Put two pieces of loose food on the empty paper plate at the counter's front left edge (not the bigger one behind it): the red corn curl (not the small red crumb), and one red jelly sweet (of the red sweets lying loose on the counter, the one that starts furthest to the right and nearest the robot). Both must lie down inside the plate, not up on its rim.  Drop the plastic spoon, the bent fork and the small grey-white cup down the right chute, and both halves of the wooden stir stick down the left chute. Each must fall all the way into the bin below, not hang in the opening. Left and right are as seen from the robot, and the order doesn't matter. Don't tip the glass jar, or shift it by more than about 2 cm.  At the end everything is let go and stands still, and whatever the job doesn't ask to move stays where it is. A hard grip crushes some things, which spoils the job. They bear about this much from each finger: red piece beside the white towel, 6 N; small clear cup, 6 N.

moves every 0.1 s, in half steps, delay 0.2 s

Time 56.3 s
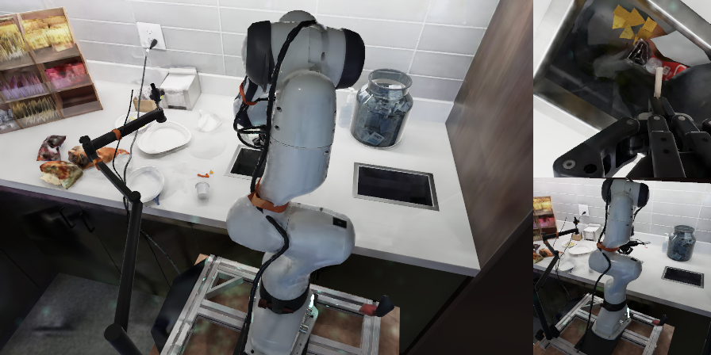C545 R504709485500600502406501467004e517569395

R489482506496488499497
R491482503496490499497
R494482499496492499497
R499480496496492499497
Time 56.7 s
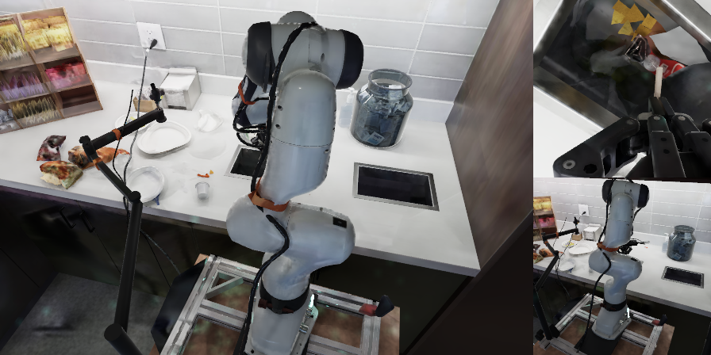C545 R502710488500600502407500462004e517571396

R499480494496492499497
R499480494496492499497
R499480494496494499497
R499480494496494499497
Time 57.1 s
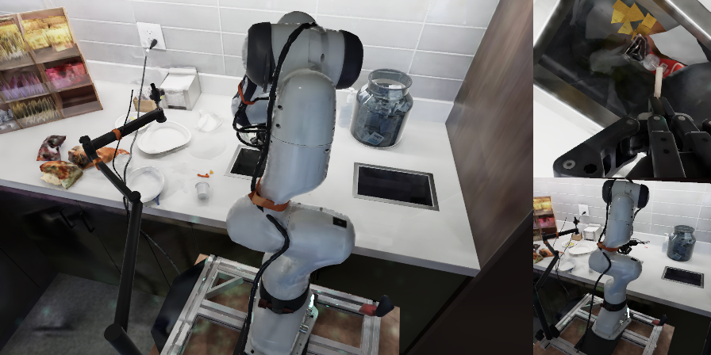C545 R501710488500600501408500461004e517571397

R499480494496494499497
R499480494496494499497
R499480496496494499497
R499480496496494499497
R499480496498494500497
R499482494
R499484494
